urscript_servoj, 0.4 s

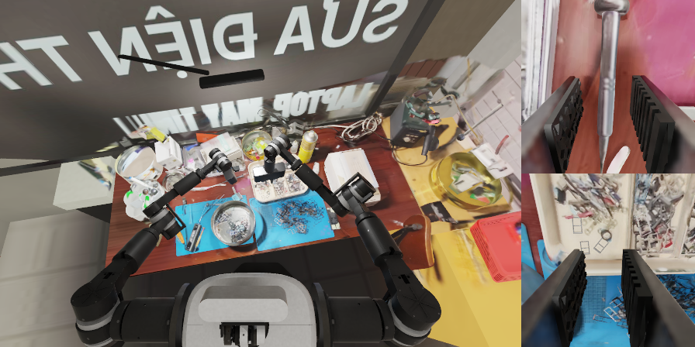R joints -27 95 38 -56 44 103 34, 557 -59 144, 1 1 -100, 21 -98 -1, 21. L joints -135 -93 148 -61 -39 81 18, 635 134 40, 6 -17 -98, -93 -37 0, 29. Camera 72 -38 1249, 43 2 -90, 0 -100 -2
servoj([-0.4755, 1.6596, 0.6624, -0.9807, 0.7672, 1.7892, 0.5922]) # right
rq_move(187) # right
servoj([-2.3518, -1.6208, 2.5814, -1.0684, -0.6740, 1.4180, 0.3166]) # left
rq_move(163) # left

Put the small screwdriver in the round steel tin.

servoj([-2.3389, -1.6431, 2.5613, -1.0090, -0.6537, 1.3859, 0.4024]) # left
rq_move(165) # left
